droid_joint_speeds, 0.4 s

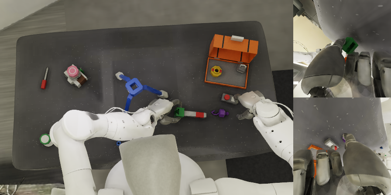R joints 68 -92 -4 105 -102 11 -1, 352 -404 62, -11 6 -99, -99 10 11, 52, tips -53 -67 198, -50 -127 197, -23 -77 97, -4 -81 91, 15 -88 82. L joints 88 -12 -40 92 -53 -34 -17, 364 -141 42, -16 -60 -78, 98 -19 -5, 36, tips -46 75 198, -45 122 198, -21 75 100, -1 76 94, 18 83 84. Camera 75 26 1538, 24 -2 -97, -10 -100 0

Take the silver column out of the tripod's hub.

[0.00, 0.00, 0.00, 0.00, 0.00, 0.00, 0.00, 0.44, 0.000, 0.000, 0.000, 0.000, 0.000, 0.000, 0.000, 0.000, 0.000, 0.000, 0.000, 0.000, 0.000, 0.000, 0.000, -0.04, 0.01, -0.01, -0.04, -0.01, -0.01, 0.02, 0.77, 0.000, 0.000, 0.000, 0.000, 0.000, 0.000, 0.000, 0.000, 0.000, 0.000, 0.000, 0.000, 0.000, 0.000, 0.000]
